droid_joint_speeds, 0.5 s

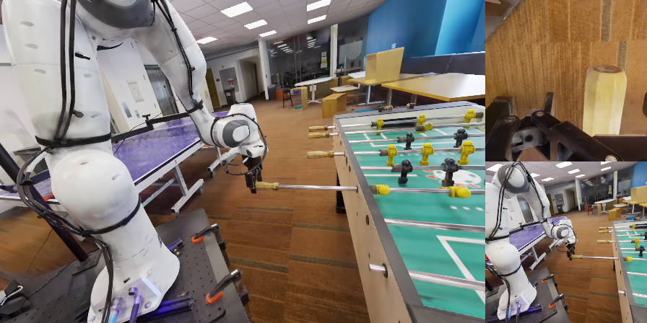R joints 22 13 -3 -145 -1 158 65, 433 156 70, 0 0 -100, 71 70 0, 88. Camera 167 -439 489, 32 85 -41, 89 -42 -19

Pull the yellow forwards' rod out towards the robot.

[0.01, -0.19, -0.01, -0.01, -0.01, -0.18, 0.00, 0.00]
